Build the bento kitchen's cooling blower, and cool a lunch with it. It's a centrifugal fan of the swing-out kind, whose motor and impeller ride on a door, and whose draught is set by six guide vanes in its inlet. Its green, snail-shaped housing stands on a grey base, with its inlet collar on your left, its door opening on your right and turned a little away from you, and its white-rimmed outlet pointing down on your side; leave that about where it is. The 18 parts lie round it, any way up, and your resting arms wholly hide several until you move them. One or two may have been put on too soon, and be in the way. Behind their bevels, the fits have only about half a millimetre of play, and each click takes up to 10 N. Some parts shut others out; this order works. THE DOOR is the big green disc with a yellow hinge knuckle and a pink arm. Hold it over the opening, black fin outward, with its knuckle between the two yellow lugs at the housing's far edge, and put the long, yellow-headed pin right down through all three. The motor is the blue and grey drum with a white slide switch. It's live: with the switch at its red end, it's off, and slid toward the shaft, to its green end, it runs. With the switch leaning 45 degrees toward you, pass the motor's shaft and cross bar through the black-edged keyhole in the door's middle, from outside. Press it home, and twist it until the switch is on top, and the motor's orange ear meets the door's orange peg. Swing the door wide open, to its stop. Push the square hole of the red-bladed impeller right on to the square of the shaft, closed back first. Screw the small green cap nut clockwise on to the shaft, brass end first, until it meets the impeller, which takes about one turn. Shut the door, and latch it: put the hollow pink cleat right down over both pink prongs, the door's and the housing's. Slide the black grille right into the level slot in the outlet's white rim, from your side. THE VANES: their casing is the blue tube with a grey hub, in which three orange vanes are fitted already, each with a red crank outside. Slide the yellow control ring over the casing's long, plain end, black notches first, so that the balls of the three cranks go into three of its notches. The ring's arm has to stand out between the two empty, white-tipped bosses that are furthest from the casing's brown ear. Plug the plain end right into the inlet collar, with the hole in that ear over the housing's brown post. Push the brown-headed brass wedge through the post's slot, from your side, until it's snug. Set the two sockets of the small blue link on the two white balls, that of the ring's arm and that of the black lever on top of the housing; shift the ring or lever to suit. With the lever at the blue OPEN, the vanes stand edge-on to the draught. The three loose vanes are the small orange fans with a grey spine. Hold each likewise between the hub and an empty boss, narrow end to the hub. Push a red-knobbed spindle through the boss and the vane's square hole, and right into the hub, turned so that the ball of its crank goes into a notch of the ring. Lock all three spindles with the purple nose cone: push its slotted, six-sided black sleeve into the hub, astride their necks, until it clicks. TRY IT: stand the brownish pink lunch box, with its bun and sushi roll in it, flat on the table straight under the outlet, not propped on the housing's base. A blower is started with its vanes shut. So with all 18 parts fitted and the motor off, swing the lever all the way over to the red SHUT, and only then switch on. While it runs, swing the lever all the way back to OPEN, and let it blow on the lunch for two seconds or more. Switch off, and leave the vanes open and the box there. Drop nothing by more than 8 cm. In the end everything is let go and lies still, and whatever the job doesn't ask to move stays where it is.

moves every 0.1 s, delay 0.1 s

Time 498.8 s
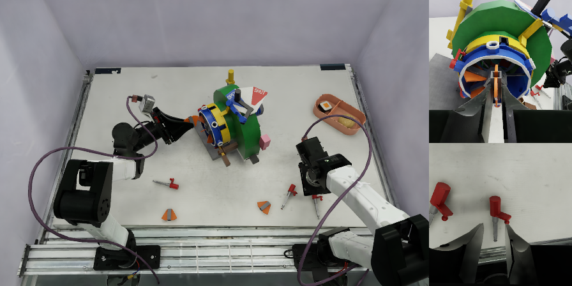C559 R577728345521593531597478502028 L478687387586487548537451421011

L505506503497499500490
L504507503497499500490
L504507502497499500490
L504507502497499500490
L504506502497499500490
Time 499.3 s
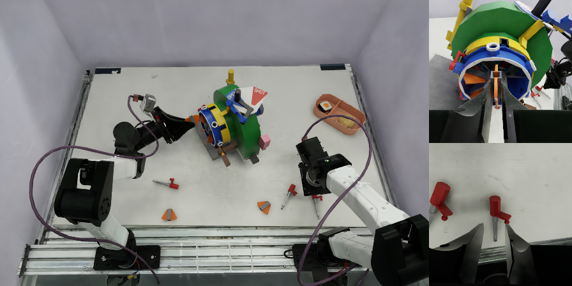C559 R577728345521593530597478502028 L479688388586487549537451421011

L502504502
L500503501
hold
hold
hold
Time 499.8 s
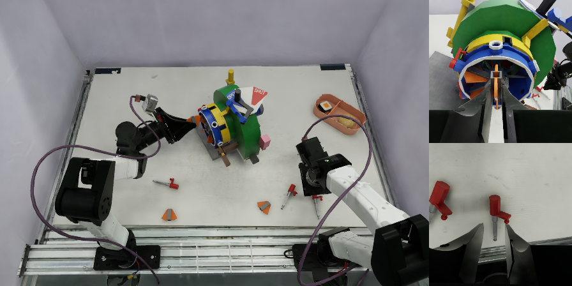C559 R577728345521593530597478502028 L479689388586488550538449423011

hold
R500503503501499500500 L502500501
R501507506502499501500 L505501503501499501490
R502510508 L507501504
R503513509 L509501505
R502514509502499500500 L508501505
R502514509502498500500 L507502505
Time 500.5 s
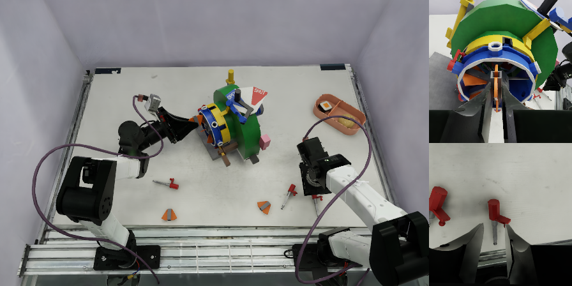C559 R577730346521593530598478500028 L481689389586489550538449423011

R502513509503498500500 L506501504
R503512509503498500500 L505500503
R502509508503498500500 L504499503
R502509508502498500500 L503499502
R502510507502497500500 L503499502
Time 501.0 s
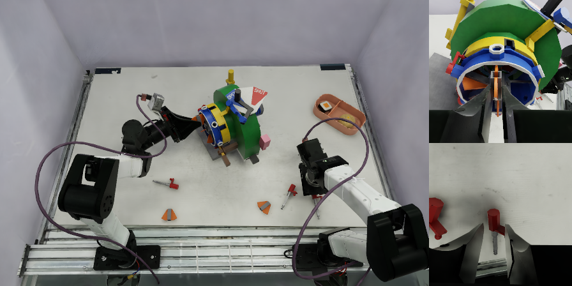C559 R578734347521593530597478500028 L483690390586489551539449423011

R503509506 L503499501
R503509504501498500500 L503499501
R502508503 L502499501
R501507502
R501506501
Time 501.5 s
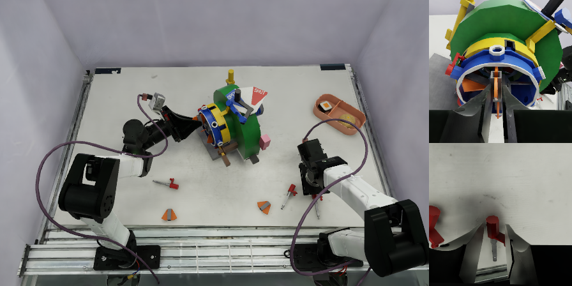C559 R579736348522593531597477499028 L484690390585489551539449423011

R501504502
R501503503
R501503502
R500503502
R500503501
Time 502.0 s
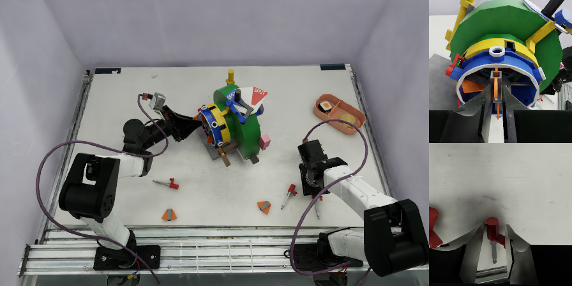C559 R579737348521593531597478500028 L484690390585489551539449423011

R500502501
hold
hold
hold
hold
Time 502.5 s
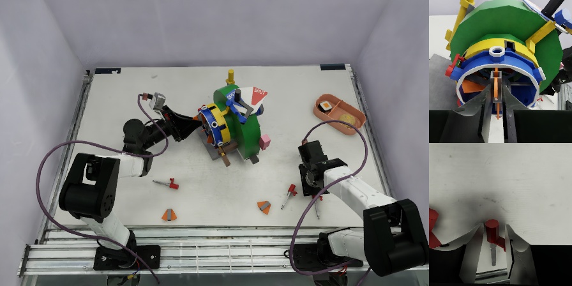C559 R579738349521593532597478501028 L484690390585489551539449423011

hold
R500500500499500499473 L501500500
R500499500499500499473 L502500501
R500499500499500499483 L503500501
R500499500499500499485 L503500502
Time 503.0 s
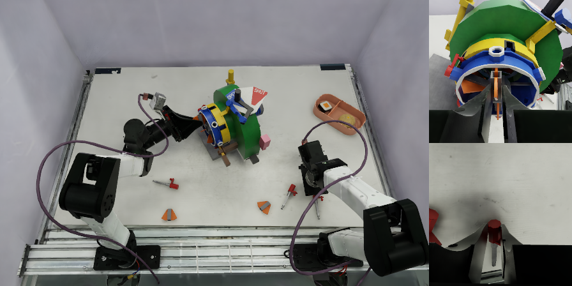C559 R579738349521593532597478501016 L485690391586489550539449423011

R500500499499500499485 L503500502
R501500498498500499485 L503500502
R501495497 L502500502
R501491496 L502500502500501501490
R501489496 L501501502
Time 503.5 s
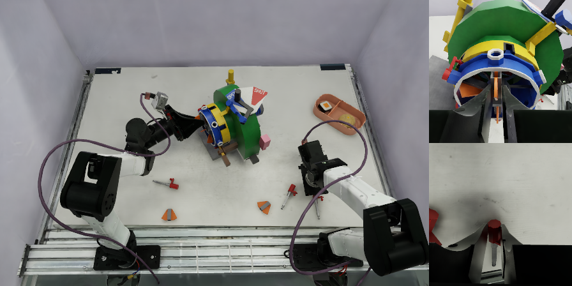C559 R579738349521593532597478501016 L486690391586488550538450423011

R500486499 L501501501
R499483504 L501500500
R498481508503500500490 L502500500
R498481508504500501490
R499484506504500500490
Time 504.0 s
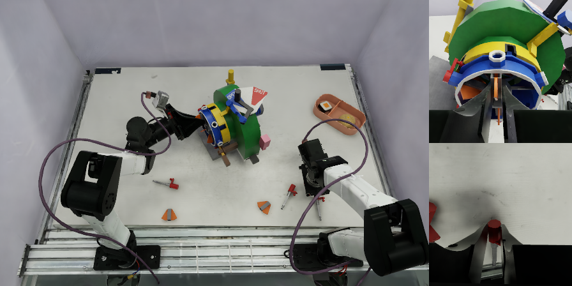C559 R579736347521593529597477502016 L486690392586489550539450423011

R499486505503500500490
R499489504
R499490504
R499490505
R499490505503500500490
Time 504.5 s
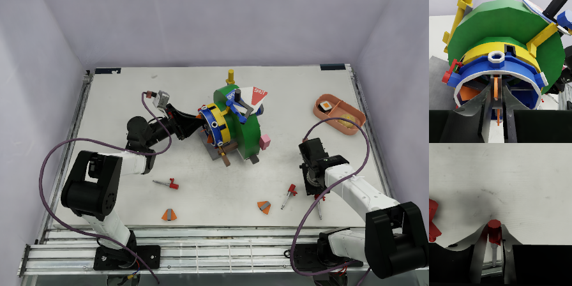C559 R579734347521593529597477502016 L487690392586489550538450422011

R499491505503500500490
R499494503
R500497501
hold
hold
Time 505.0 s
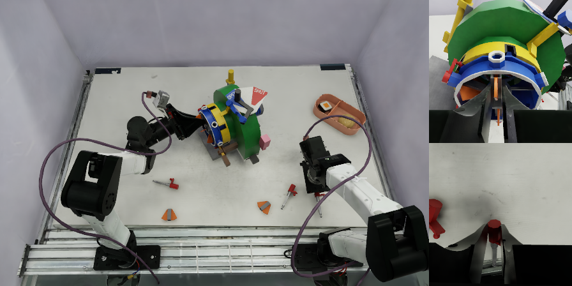C559 R579732348521593531597478502016 L487690392586489550538450423011

hold
hold
hold
hold
R494493512502500502490 L501500501
R488485523504500503490 L503500502
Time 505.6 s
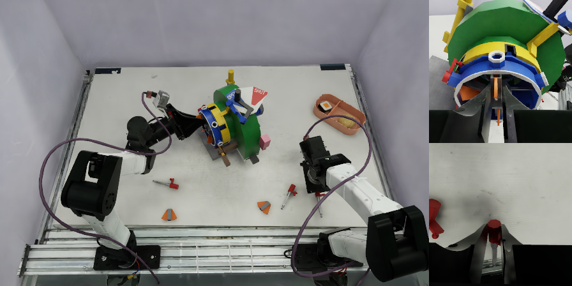C559 R579732349522593531597477501016 L487690392586489550538450423011

R488486522503500503490 L503500502
R486484524503502505490 L504500502
R486483521501504506490 L504500502
R483478526501505508490 L504500502
R485484519501504508490 L503501502
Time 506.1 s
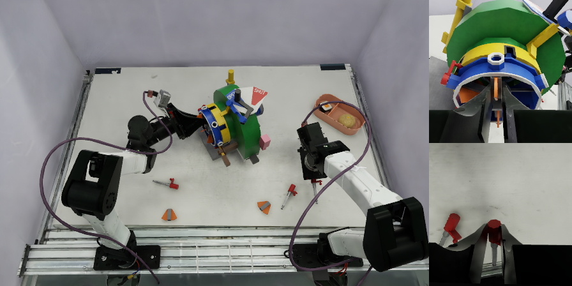C559 R575723359519591537598480499016 L487690392586489549538450422011

R487485517501504508490 L503501502
R487484516501505508490 L503501503
R485477524502506509490 L504500503
R487481522502505509490 L503501503
R488480520503504508490 L503501504
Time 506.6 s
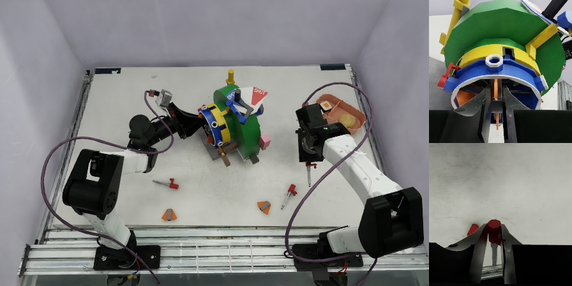C559 R571713370515589542599487493016 L489690392587489548537450422011

R490480518503504507490 L503501504
R490474524505505507490 L504501504
R491479521504505507490 L503501503
R491479521505504506490 L502501503
R491478520505504506490 L500502504
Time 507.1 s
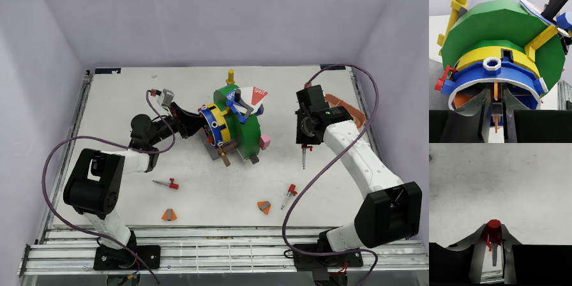C559 R567702379512586549599493488016 L490689392587489548537450422011

R490472524507503506490 L500502504
R491477521506503505490 L500502503
R490476521507502504490 L500501502
R488476520507502504490
R487470524509502503490
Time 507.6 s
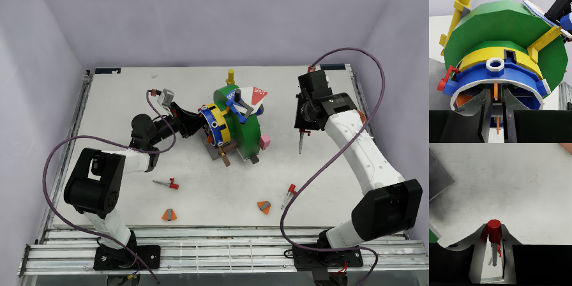C559 R565691387510581557599500484016 L490690393586489549538450422011

R489475521508501503490
R489474520509501502490
R489473520510501502490
R486468523511501502490
R487473520510501502490
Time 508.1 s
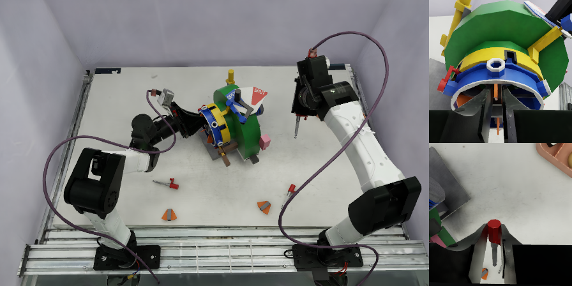C559 R560679394508574567599504483016 L490690393586489550538450422011

R487472520510501502490
R486472519511501501490
R483465522513501501490
R485471519511500501490
R484469519512500502490
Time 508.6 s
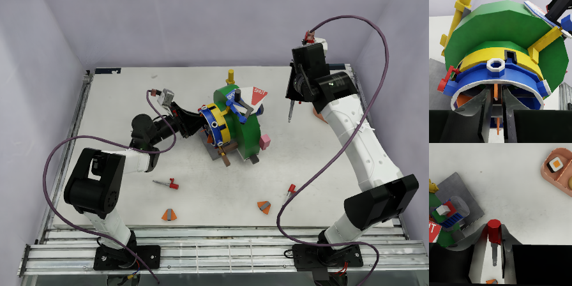C559 R555666400507564576599507485016 L490690393586489550538450422011

R483469519513500502490
R479463521514500502490
R482468519513500502490
R479466519514499502490
R478467518514499502490
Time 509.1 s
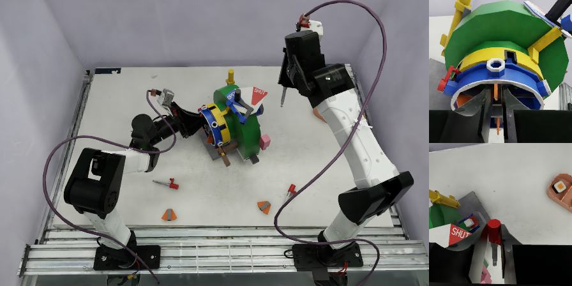C559 R548654404505554584599510488016 L490690393586489550538450422011

R473461519516499502490
R477467518515499502490
R474468516515498501490
R472468516515498501490
R467463517516497500490
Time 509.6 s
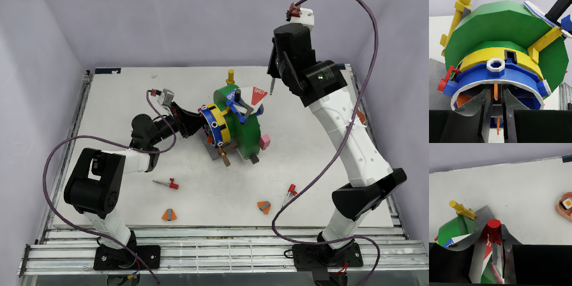C559 R539643407502542591599513492016 L490690393586489550538450422011

R472468515514497500490
R468474513513496499490
R465478512512496499490
R458476513514495498490
R464480511512495499490
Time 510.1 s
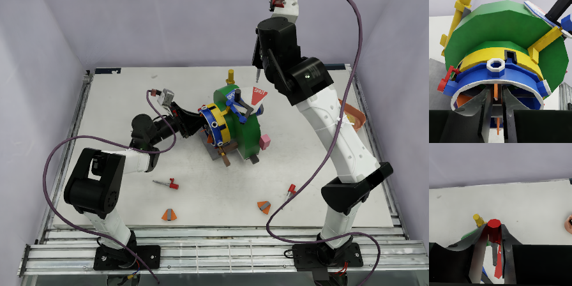C559 R528634409498530595599513498016 L490690393586489550538450422011

R463487510510495498490
R462491510509494497490
R456492510510494497490
R462496509508494497490
R460503508507493496490
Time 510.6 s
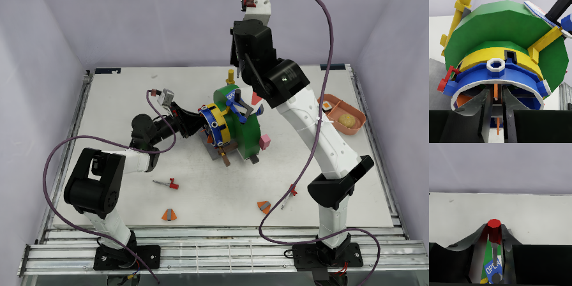C559 R513632410492523597599509507016 L490690393586489550538450422011

R462506509506494496490
R459508509506493495490
R465508509505494496490
R463514507504493495490
R465516506504493495490
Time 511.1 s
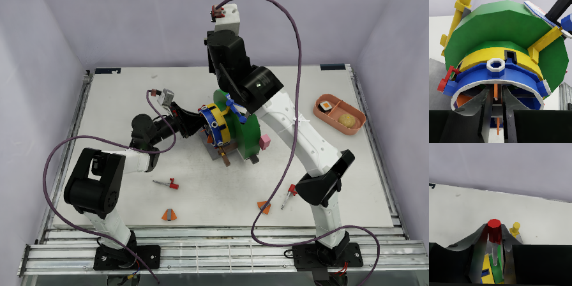C559 R499638411485523596599501515016 L490690393586489550538450422011

R462519506504492495490
R468519507503494495490
R469530507501494494490
R471535506501494494490
R474534506501494494490
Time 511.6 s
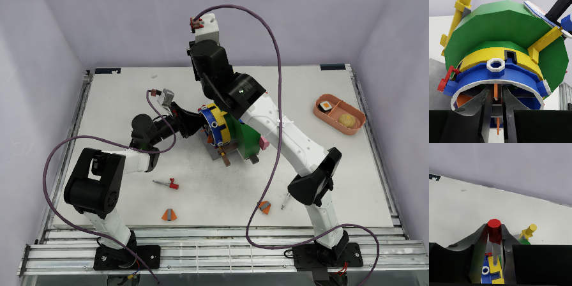C559 R489645410480523595598494521016 L490690393586489550538450422011

R476528505501494496490
R481513504503495499490
R485512503502496500490
R489516502501496499490
R491517501500497499490
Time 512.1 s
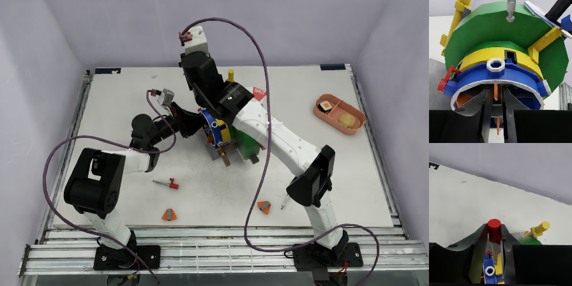C559 R484653410479525594596489524016 L490690393586489550538450422011

R493514500501497499490
R494506498502497501490
R495503497502497502490
R496498496503497502490
R498492496504497503490
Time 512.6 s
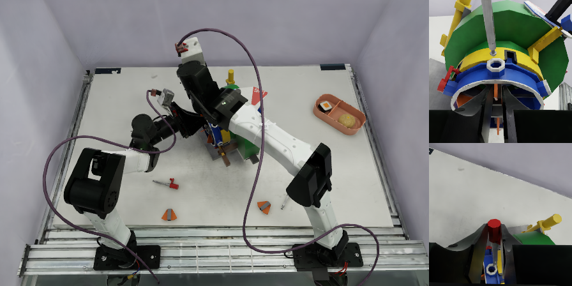C559 R483663410480530593596485526016 L490690393586489550538450422011

R498487497504497504490
R499487497504497504490
R498488497503497503490
R498488498503497503490
R498488498503497503490
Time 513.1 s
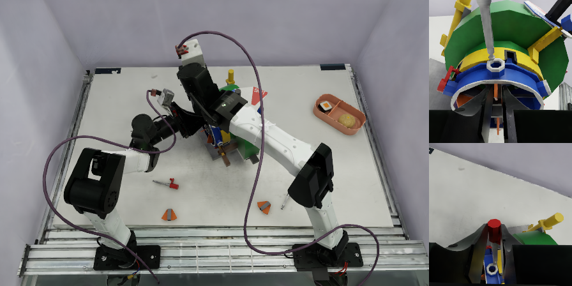C559 R483663410479530593596486526016 L490690393586489550538450423011

R498488498503497503490
R498488498503498503490
R498489498503498503490
R498493499502499502490
R498498500
